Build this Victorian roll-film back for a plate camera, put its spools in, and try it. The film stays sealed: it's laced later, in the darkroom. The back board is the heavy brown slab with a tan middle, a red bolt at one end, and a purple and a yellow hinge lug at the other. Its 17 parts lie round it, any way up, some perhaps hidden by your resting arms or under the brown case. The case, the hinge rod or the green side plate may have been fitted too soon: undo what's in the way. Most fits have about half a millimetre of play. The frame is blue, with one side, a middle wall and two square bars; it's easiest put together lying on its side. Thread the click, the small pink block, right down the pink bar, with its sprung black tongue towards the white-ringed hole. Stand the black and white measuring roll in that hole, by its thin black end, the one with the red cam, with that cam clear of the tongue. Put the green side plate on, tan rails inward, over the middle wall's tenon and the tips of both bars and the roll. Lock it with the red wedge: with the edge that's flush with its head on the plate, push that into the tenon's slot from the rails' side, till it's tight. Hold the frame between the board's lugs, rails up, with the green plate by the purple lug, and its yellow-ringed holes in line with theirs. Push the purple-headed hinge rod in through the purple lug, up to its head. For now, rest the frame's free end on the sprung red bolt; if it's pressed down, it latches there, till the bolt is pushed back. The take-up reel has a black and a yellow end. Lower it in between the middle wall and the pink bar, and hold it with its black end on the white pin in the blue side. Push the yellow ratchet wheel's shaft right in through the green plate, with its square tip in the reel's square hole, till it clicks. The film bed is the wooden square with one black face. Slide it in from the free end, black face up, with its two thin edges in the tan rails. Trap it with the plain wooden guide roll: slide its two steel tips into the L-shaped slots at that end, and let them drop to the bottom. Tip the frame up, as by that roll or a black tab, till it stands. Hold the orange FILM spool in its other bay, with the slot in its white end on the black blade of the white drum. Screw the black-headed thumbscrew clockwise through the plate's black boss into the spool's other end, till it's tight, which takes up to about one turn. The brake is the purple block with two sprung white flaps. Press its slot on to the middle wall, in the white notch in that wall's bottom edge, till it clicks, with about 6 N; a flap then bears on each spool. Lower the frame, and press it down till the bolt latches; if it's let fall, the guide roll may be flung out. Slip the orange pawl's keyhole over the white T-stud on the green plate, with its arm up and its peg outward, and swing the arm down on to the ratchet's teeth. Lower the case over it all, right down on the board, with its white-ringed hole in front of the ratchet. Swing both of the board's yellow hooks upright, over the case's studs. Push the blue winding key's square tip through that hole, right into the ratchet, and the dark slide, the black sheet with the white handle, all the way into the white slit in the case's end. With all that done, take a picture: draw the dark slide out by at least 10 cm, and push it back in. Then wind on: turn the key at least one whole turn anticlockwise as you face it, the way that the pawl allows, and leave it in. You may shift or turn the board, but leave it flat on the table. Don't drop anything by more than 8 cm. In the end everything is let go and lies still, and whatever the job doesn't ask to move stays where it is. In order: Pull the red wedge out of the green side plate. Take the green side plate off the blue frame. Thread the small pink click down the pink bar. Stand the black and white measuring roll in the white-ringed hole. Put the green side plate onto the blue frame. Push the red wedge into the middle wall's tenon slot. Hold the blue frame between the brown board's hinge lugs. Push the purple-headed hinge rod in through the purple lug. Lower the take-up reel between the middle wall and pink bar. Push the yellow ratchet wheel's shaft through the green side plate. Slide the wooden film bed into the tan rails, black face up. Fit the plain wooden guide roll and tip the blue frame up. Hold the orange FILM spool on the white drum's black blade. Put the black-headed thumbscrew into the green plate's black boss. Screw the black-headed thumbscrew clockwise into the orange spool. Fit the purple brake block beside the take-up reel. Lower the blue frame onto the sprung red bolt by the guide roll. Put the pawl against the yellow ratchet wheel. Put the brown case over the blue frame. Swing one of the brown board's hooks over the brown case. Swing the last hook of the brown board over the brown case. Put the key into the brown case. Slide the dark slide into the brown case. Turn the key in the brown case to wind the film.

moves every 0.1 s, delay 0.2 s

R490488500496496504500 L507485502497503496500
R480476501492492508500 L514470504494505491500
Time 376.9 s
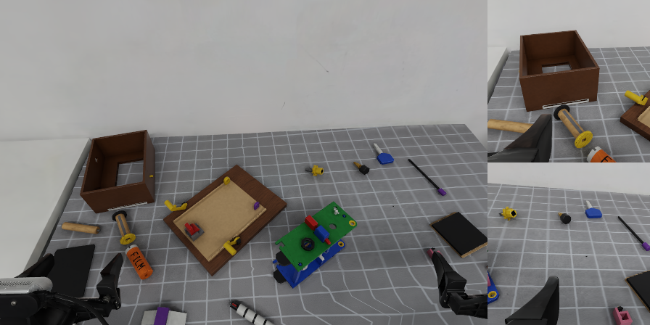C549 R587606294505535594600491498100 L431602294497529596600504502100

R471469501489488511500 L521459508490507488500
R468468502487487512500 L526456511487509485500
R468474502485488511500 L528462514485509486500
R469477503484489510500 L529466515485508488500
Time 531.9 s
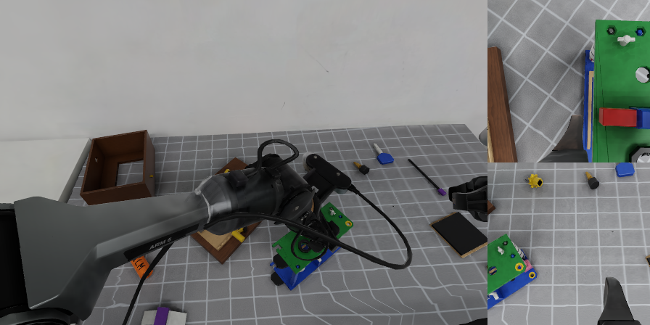C549 R579584307497579562600501504030 L525615314533590528562502422062

R481507509496493499500 L462487498502489500500
R475508512495490499500 L456487498502487499500
R472514512493488498500 L456486499503486498500
R469517511492487498500 L456485500503487498500
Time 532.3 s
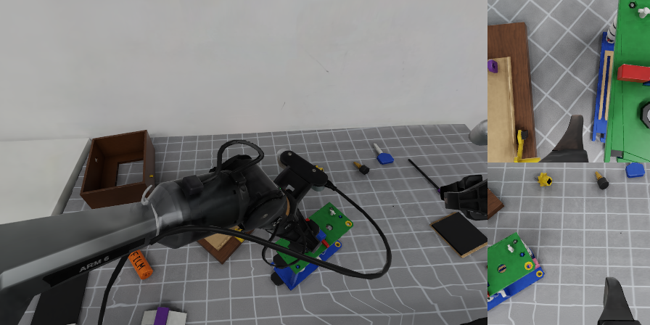C549 R576584308494579561600502507030 L516610312531590532568503426062

R467518510492487498500 L458485500504487497500
R465519508493487497500 L458485500504487497500
R463521507493486496500 L457486500504486498500
R463521505493486497500 L457486500504486498500
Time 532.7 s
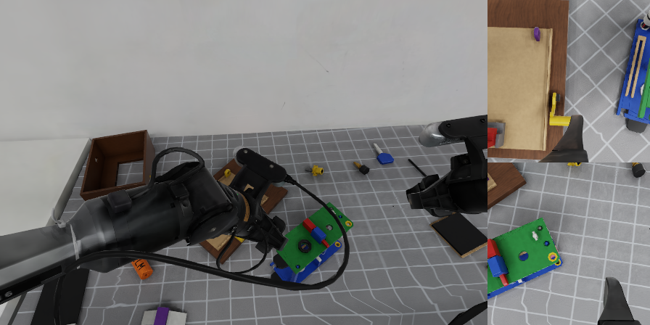C549 R566590312488586549598501522030 L499605311527587540579504438062

R464522503493487496500 L455486499503486498500
R464523500493487495500 L454487498502486499500
R463523498493487495500 L454488498502487499500
R465524496494487495500 L454488497503486499500
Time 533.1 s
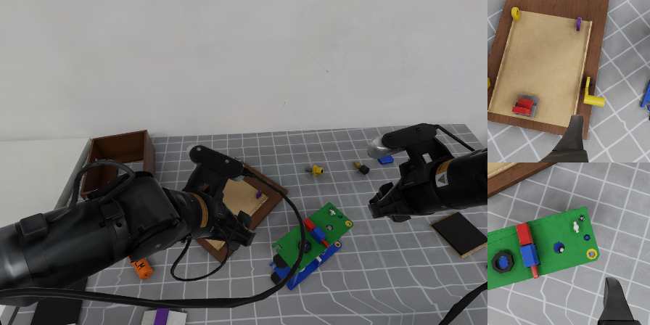C549 R554597312484591538593501537030 L486600311524584548587503450062

R465525494494487495500 L454488497503486499500
R466525493495487495500 L454488497502486499500
R472521494496490495500 L454488497502486500500
R479517495498492496500 L454488497502487500500
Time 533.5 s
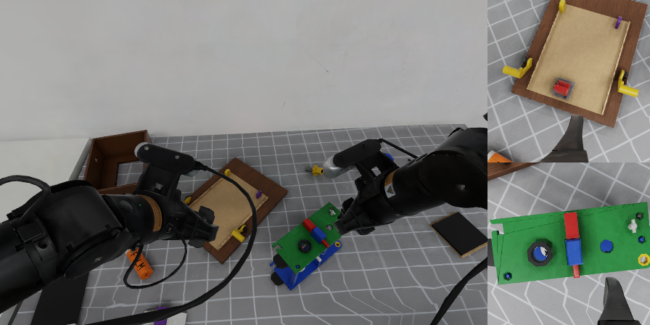C549 R542605310484595528586500550030 L471595310519582555593503464062

R483514495498494497500 L454488496502487499500
R489509498499496498500 L454488496502487499500
R494505500 L456489494502487499500
R497503501 L458490494502488499500
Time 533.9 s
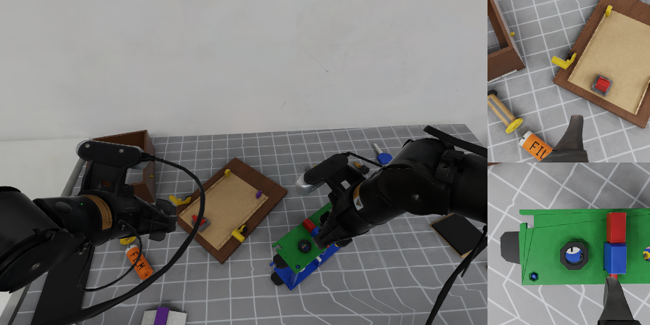C549 R535610308486596522581499558030 L456590310511579560598502479062

R498503501 L472494495500492500500
R498503501 L476495495500494499500
R499503502 L477494495500494499500
R499502502 L477493495501493499500
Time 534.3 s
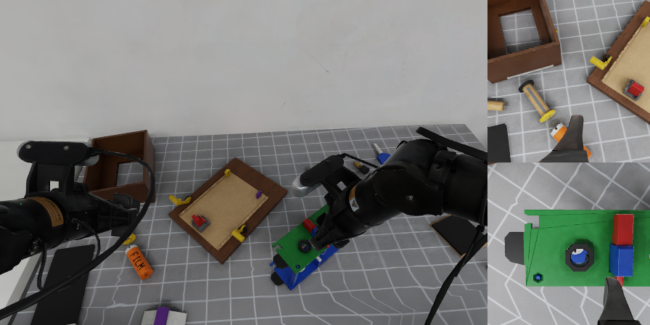C549 R535610308486597522581499559030 L444587309504577564600502491062

L480494496501494499500
L484494496501495499500
L487494497500497499500
L490495497500497499500
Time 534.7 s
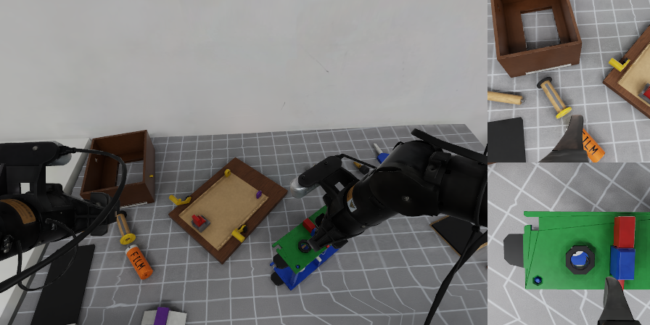C549 R534611308486597522581498559030 L436585308500576565600501499062

L491495498
L492493498501497499500
L492493498
L493493499501497499500
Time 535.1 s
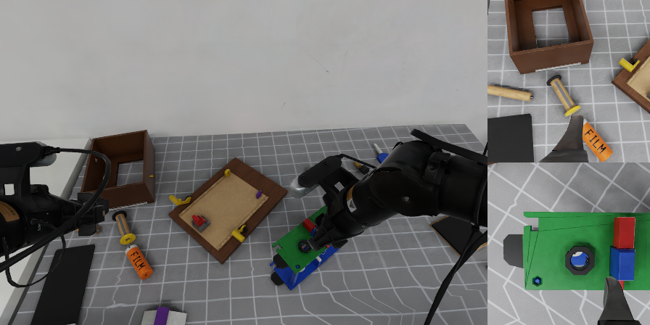C549 R534611309486597522581498559030 L432585307499576565600500502062

L495494499
L498495499
L500495499
L500495499
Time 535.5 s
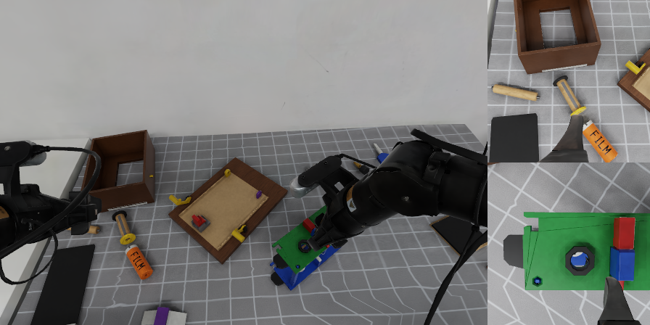C549 R534611309486597522581498559030 L430584307497576565600500504062

L500495499
L500495499
L500497499
hold
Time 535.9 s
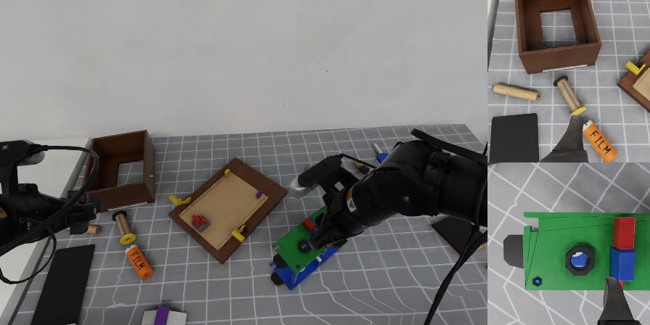C549 R534611309486597522581498559030 L430584307497575566600500505062

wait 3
R500503500
R499506501
R499507501
R499509500
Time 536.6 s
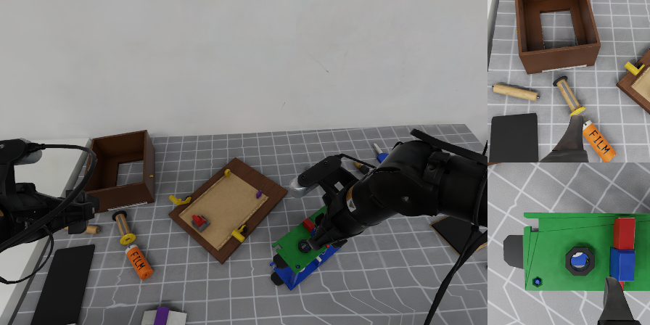C549 R534611309486596522581498559030 L430583306497575566600499505062

R500510500500499499500
R501510499
R502511499
R502511499
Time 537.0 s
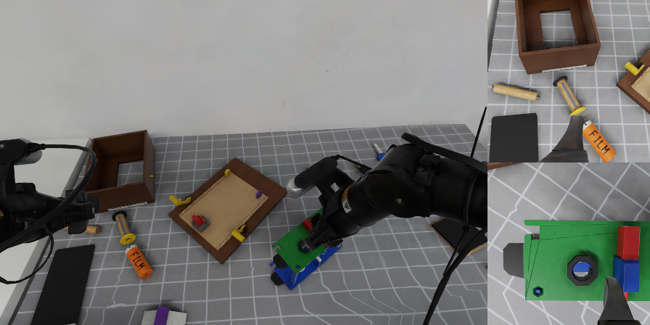C549 R533613310485596523580498559030 L430583306497575566600499505062

R502510499
R501510500
R501511500
R502510499
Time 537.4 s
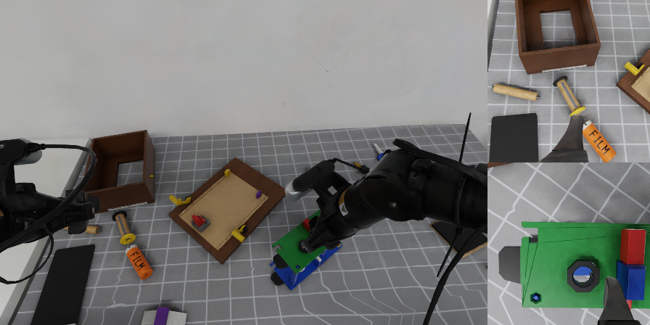C549 R533615310485596523580498560030 L430583306497575566600499505062

R502511499
R502511499
R502510500
R502509499
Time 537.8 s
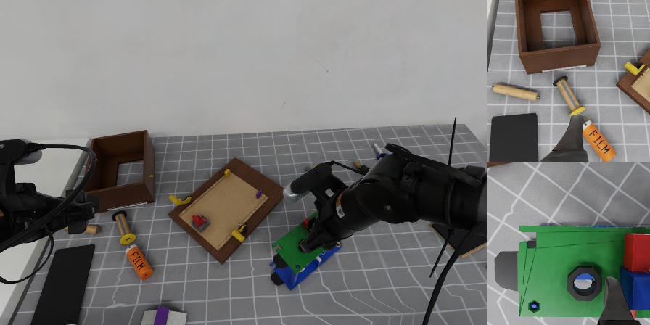C549 R532617311485596523580498560030 L430583306497575566600499505062

R502508499
R503507499
R503505498
R504504498
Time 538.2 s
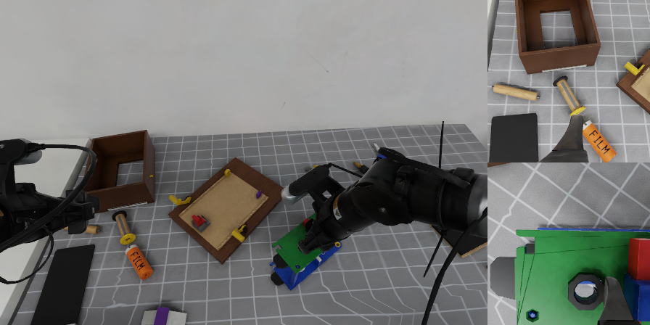C549 R532619311485596523580498560030 L430583306497575566600499505062

R504504497
R504504498
R503503498
hold
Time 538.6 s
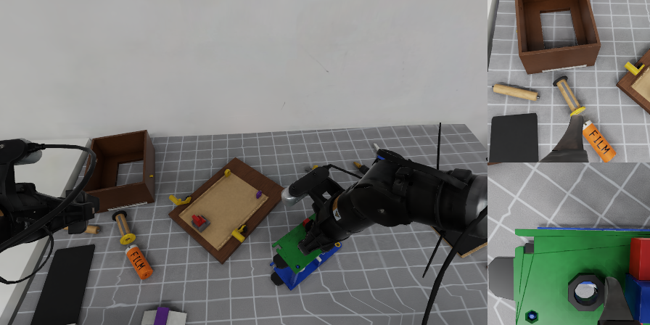C549 R532620311486596523580498560030 L430583306497575566600499505062

hold
hold
R500499500500500501470
R500499500500500501470
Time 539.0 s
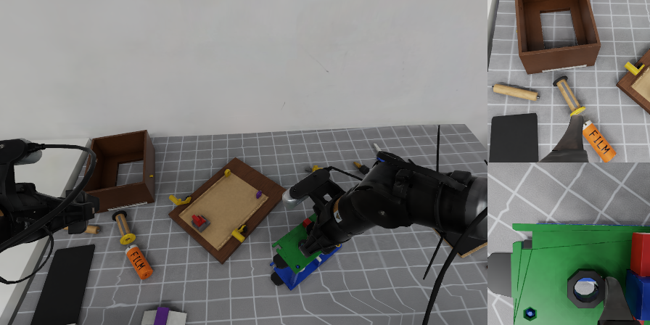C549 R532621311486596522580498560030 L430583306497575566600499505062

R500499500500500500485
R499499500500500500487
R499499500500500501487
R500499500500500500487
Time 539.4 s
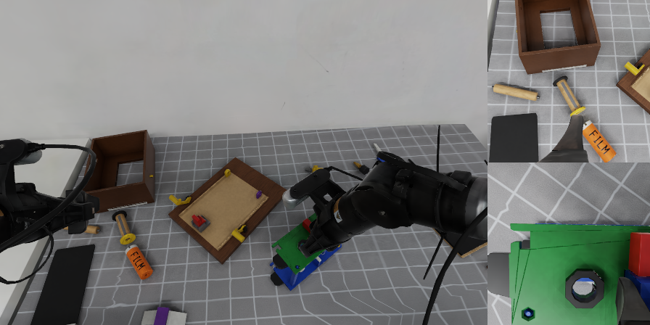C549 R532621311486596522580498560014 L430583306497575566600499505062

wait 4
R499489500500500501490 L515502500498504495466
R499478499501501502490 L530505501495508490466
R493470493503499508490 L541510500492511486481
R485464491507498516490 L546513498489513484500
R482469496508498516490 L533512498491509489500
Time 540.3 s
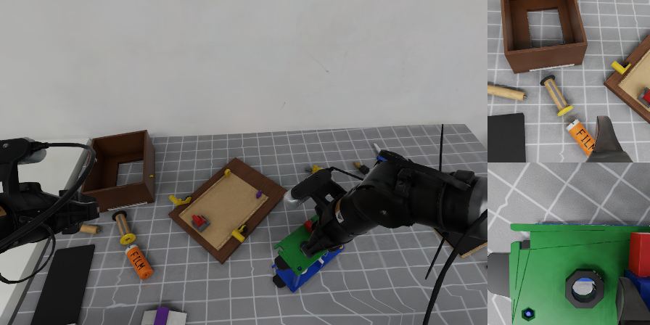C549 R534620309487597521580498560014 L435583306505576565600493501030

R480470495509498518490 L533513498490510489500
R479468493511498520490 L537514498489511488500
R481472496510498517490 L530512498491509490500
R479469496511498519490 L533512497491509489500
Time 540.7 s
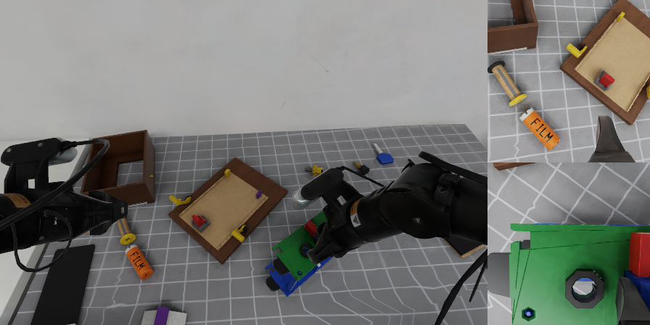C549 R531614305475594524579506561014 L447587306523580556597478492029

R477465495512498521490 L538514497490511488500
R480468498511498518490 L531513497491509491500
R478465498511498520490 L533514496490510489500
R478462496512498522490 L537517495488511488500
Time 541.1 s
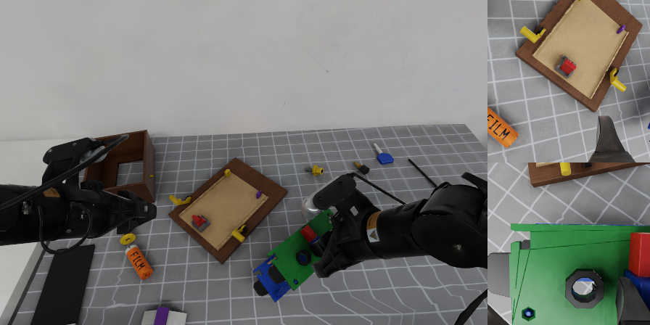C549 R528610300461587529576513563014 L458590306539580546592464485029

R480465499511499519490 L530514494490509490500
R480462499512500521490 L532516493489510489500
R479459498513500522490 L536517493488511488500
R482462500512500520490 L530515493490510490500
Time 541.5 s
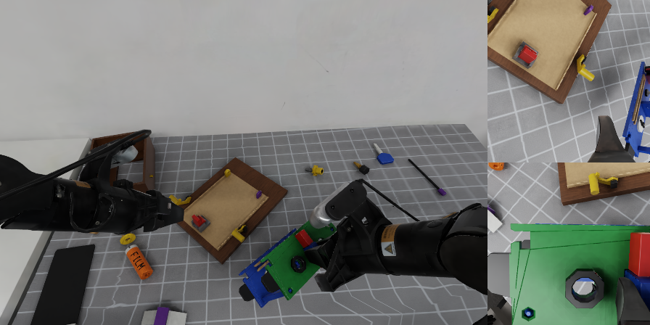C549 R524606296448579532572521566014 L468593306552578534585452480029

R483462502511500519490 L529514492490509491500
R485463503511501517490 L527513491491509491500
R486464504510501517490 L526513492491508492500
R487465505510502516490 L523511491492508493500
